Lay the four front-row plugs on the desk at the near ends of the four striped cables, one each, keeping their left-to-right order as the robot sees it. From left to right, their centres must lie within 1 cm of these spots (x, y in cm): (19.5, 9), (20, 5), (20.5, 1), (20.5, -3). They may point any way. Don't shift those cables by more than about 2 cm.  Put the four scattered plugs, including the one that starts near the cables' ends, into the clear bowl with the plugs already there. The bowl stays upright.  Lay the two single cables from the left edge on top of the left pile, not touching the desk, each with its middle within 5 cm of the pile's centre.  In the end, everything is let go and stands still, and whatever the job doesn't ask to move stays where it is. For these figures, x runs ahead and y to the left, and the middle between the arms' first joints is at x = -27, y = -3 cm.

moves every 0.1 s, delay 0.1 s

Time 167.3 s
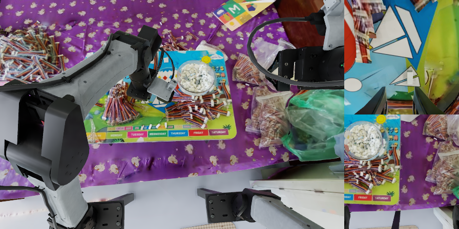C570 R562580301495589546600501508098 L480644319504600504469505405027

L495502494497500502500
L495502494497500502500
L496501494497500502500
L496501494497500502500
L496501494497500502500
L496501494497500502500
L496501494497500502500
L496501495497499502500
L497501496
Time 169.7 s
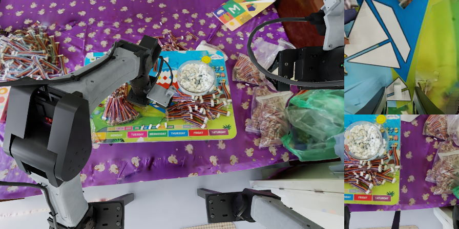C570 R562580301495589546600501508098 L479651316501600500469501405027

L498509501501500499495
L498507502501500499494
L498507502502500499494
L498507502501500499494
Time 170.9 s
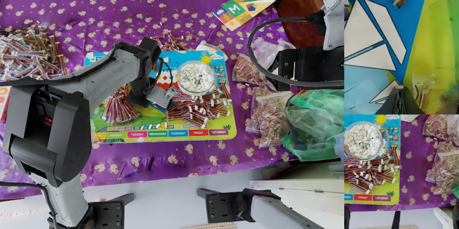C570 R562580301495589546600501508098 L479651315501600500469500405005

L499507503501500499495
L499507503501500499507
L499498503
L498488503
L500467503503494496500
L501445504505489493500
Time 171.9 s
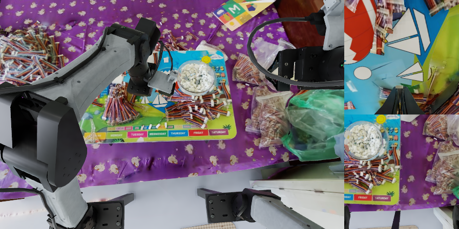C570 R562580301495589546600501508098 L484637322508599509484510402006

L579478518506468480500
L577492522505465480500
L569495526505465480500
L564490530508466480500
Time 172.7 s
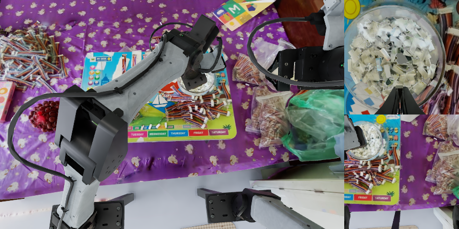C570 R562580301495589546600501508098 L522635331525592530539519410006

L513493515506492494500
L510488512505495495500
L508485509505496495500
L508485508505497496500
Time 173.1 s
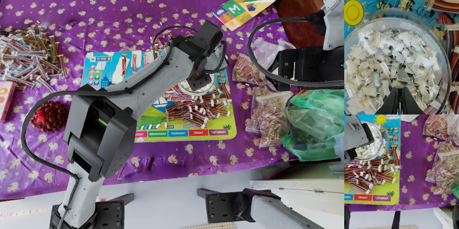C570 R562580301495589546600501508098 L525638333526591533545518413005

L507485507505497496500
L507486506504498497500
L506486506504498497500
L506486506504498497500
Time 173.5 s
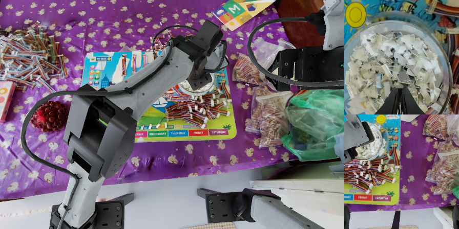C570 R562580301495589546600501508098 L525638334526590533546519413005

L506486505504498497500
L506486505504498497500
L506486505504498497500
L506486506504498497500
L506486505504498497500
L505487506504499497500
L505487505503499497500
L505487505503499497500
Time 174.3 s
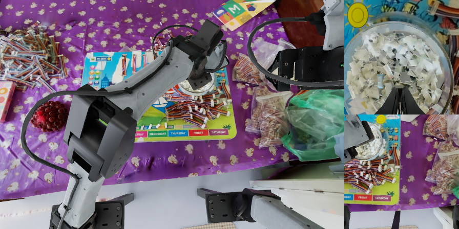C570 R562580301495589546600501508098 L525638334526590534547519414005

L505487504503499498500
L505487504503499498500
L504487504503499498500
L504487505503499497500
L504487505503499497500
L505487504503499497500
L505487504503499498500
L505487504503499498500
L505494505503499498500
L506501505503499497500
L506505505503499497500
L505509504502499498500
L504505503502499499514
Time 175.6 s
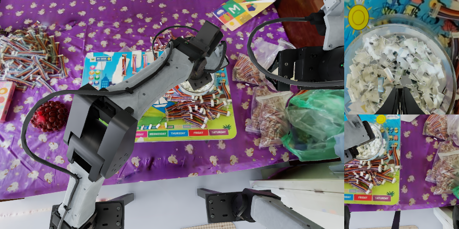C570 R562580301495589546600501508098 L525639335527590535547519414005

L505500504502499499508
L504497503
L503496503
L503486503
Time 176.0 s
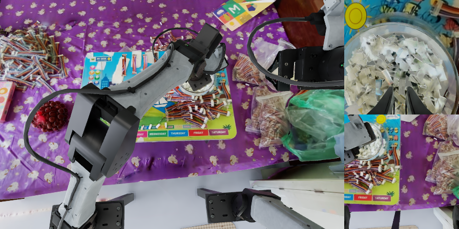C570 R562580301495589546600501508098 L526640335527590535547520414014

L503476502
L493462493500496499500
L481452484498492499500
L460458465494486500500
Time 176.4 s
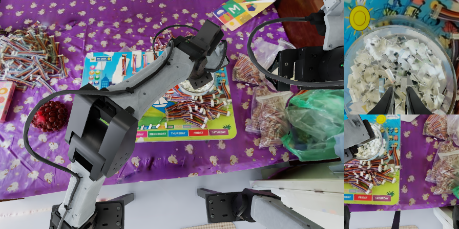C570 R562580301495589546600501508098 L525638334526590534548519414014

L445460452493482499500
L434469445492477499506
L432477448491474499506
L433483450490471500506
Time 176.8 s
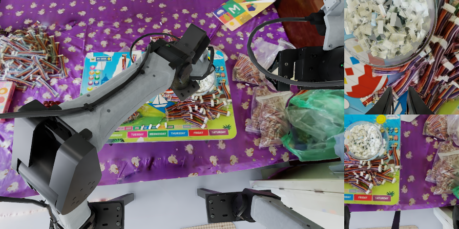C570 R562580301495589546600501508098 L509631318519594528561511421017

L434488449489471500500
L437494451488470500500
L440499453488471501500
L455512463488473501500
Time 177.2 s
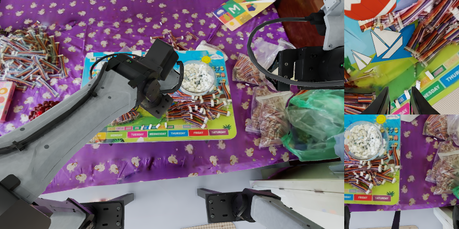C570 R562580301495589546600501508098 L488630302510597520580504440021

L467525470489475501500
L482530482491479500500
L490529491493482500500
L499521501498487498500
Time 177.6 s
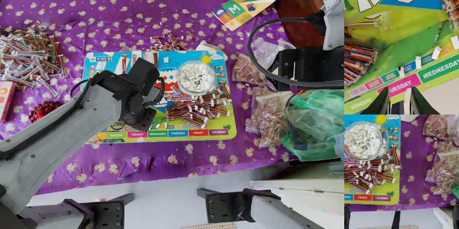C570 R562580301495589546600501508098 L477639292503600509592501460021

L501518503500492498500
L501510502501495498500
L501502502501497498500
L501498502501497498500
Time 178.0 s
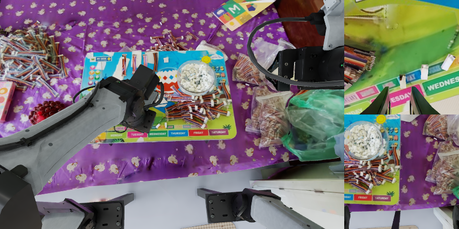C570 R562580301495589546600501508098 L476645292502600507594500466021

L500498500
L500498499
L499498499
L499498498
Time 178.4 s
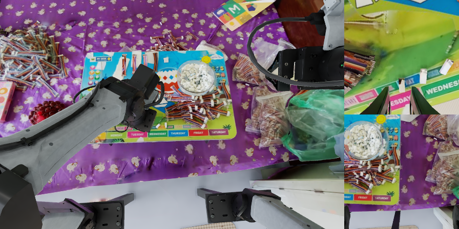C570 R562580301495589546600501508098 L477645293503600509595500467021

L499498498
L499498498
L499498498
L499498498
L499498498
L499498498
L497498496
L497498494
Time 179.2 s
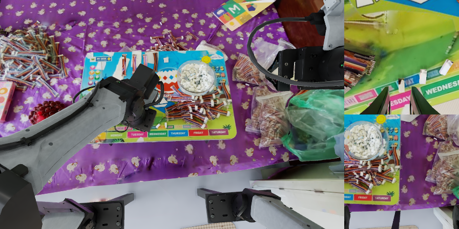C570 R562580301495589546600501508098 L477645293503600508595499469021

L497503494
L499505496
L501507500
L502506503503501499500
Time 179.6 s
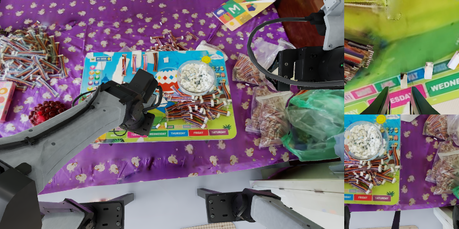C570 R562580301495589546600501508098 L475648290502600505595500469021

L503506504503501499500
L502508503
L502509502
L501510501
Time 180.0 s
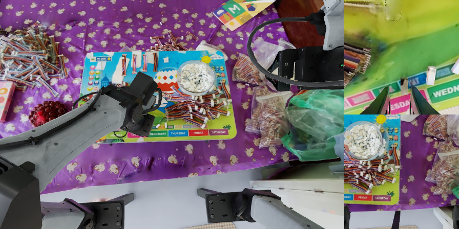C570 R562580301495589546600501508098 L475650290503600507595499469021

L501510501501501500495
L501509500501501500495
L502509500501501499494
L502508499500501499494
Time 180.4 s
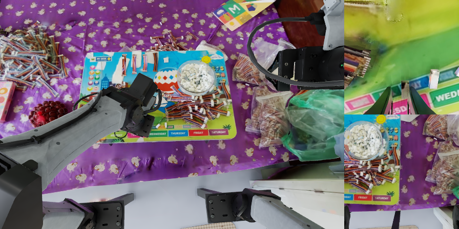C570 R562580301495589546600501508098 L475651290503600508595500469017

L502508499500501499494
L501508498500501500495
L501508498499501500495
L501508497499501500495
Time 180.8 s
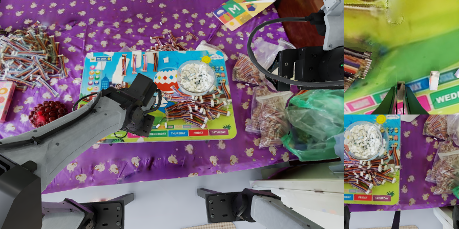C570 R562580301495589546600501508098 L475651291503600509595500469008

L501508497499501500495
L501508497499501500495
L501508496499501500495
L501508496499501500495
L501508496499501500507
L501508496
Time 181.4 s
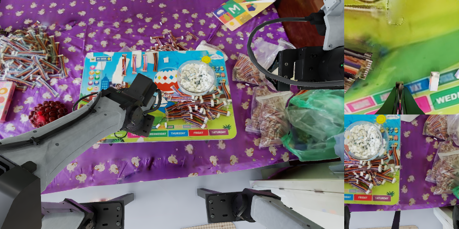C570 R562580301495589546600501508098 L475651291503600509595500469005

L501508496
L501500496
L501491496
L500471498
L499450501498501500500
L493438524
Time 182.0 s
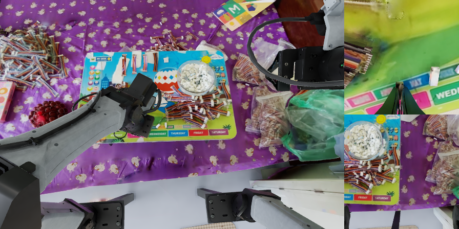C570 R562580301495589546600501508098 L475649290502600507595500469006

L485438542
L475461554498502501500
L471485557494504504500
L471502557491506504500
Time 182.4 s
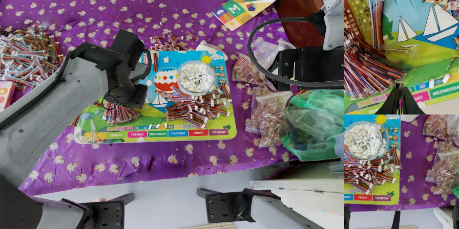C570 R562580301495589546600501508098 L471631308505599513597499474006

L473503558492507503500
L477503556494507502500
L480505552496507501500
L486518535495507501500
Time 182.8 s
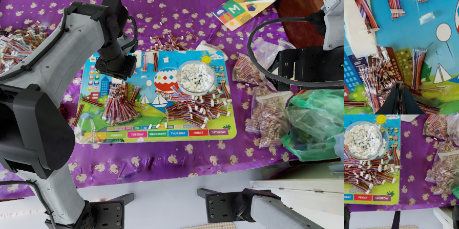C570 R562580301495589546600501508098 L461633331502600507597500474006

L489529523494506502500
L495533508494505501500
L499532505496505501500
L501524504499504500500
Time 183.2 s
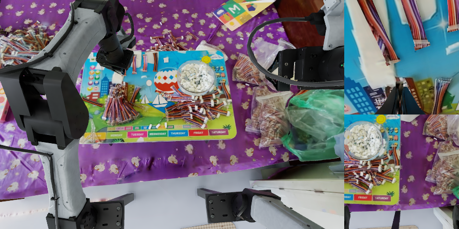C570 R562580301495589546600501508098 L458642339501600502596499472006

L501520504500504500500
L501515503500503500500
L501511502500503500500
L501508502
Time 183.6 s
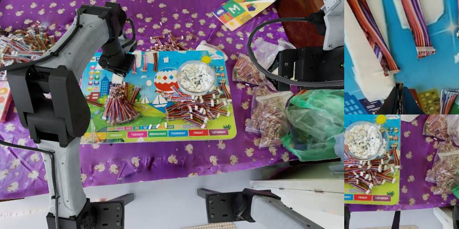C570 R562580301495589546600501508098 L458647339501600502596499471006

L500506501
L500505500
L500505500
L500505500
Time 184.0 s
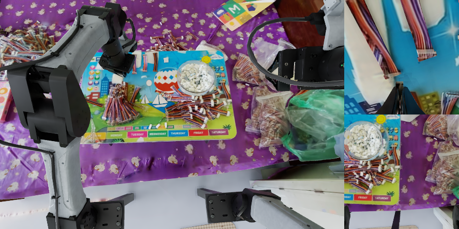C570 R562580301495589546600501508098 L458647340501600502596499471006

L500505500
L500505500
L500505500
L500505500
L500505500
L500505500
L500505500
L500507498
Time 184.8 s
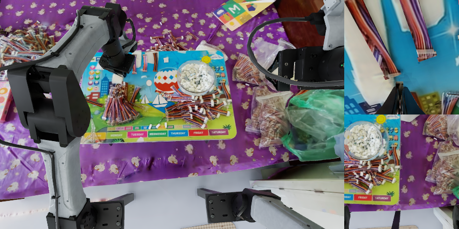C570 R562580301495589546600501508098 L458647340501600502595499470006

L499509496
L499510494
L498508494
hold
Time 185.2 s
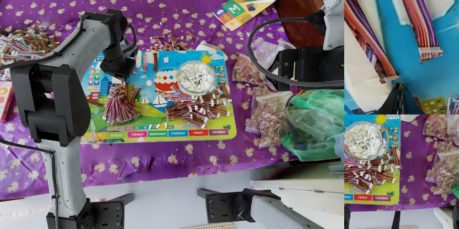C570 R562580301495589546600501508098 L457651338501600500595499469006

hold
hold
L499500498
hold
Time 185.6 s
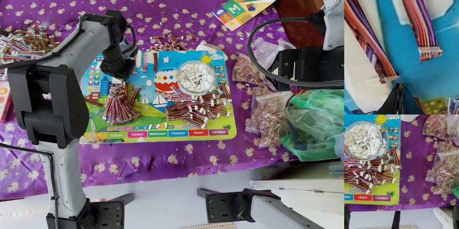C570 R562580301495589546600501508098 L457651338502600502595499469005

hold
hold
L499500499500500501514
L499500499500500501509
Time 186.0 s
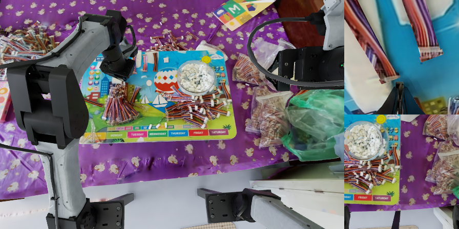C570 R562580301495589546600501508098 L458651338502600502595499469008

L499498499
L498498500
L498490500
L499481501
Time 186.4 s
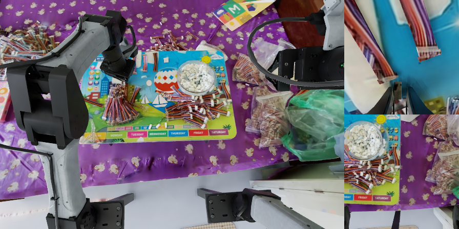C570 R562580301495589546600501508098 L458651338502600502595498469015

L500461501
L502442502
L512438484502500500500
L522445461
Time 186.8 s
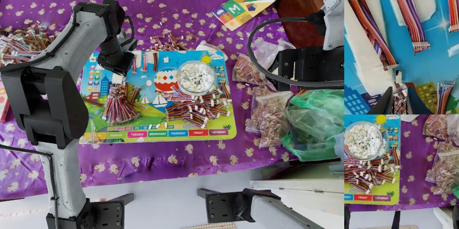C570 R562580301495589546600501508098 L458642339503600504595499469015

L532463436499500500505
L541469432503499500505
L543477435506498499505
L542482445509496498500
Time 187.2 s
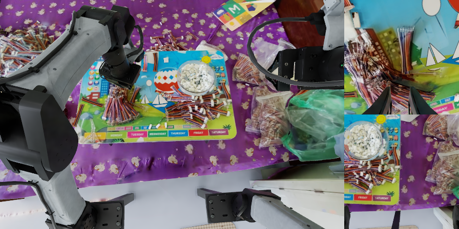C570 R562580301495589546600501508098 L467634318501600497594498465019

L538489454510495498500
L535494459510494497500
L529504471509494497500
L523513480509494497500
